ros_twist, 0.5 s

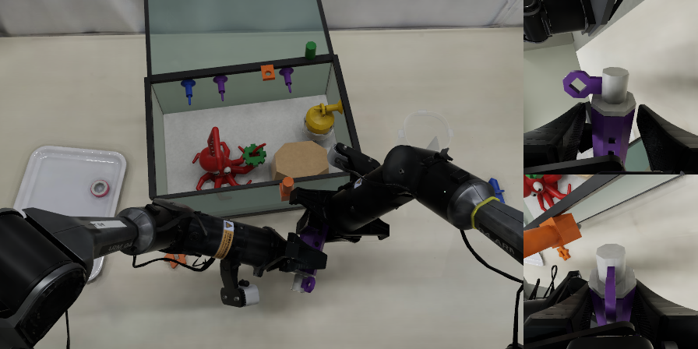R 223 -73 133, -6 49 -87, -23 -85 -47, 37. L 177 -58 128, -12 -89 -45, 26 41 -88, 56. Camera 3 4 852, 40 1 -92, -2 -100 -1

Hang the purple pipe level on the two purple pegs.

right_twist: {linear: {x: 0.000, y: 0.000, z: 0.000}, angular: {x: 0.00, y: 0.00, z: 0.00}}
right_gripper: {position: 0.000}
left_twist: {linear: {x: 0.016, y: 0.073, z: 0.040}, angular: {x: -0.01, y: 0.16, z: 0.17}}
left_gripper: {position: 0.056}
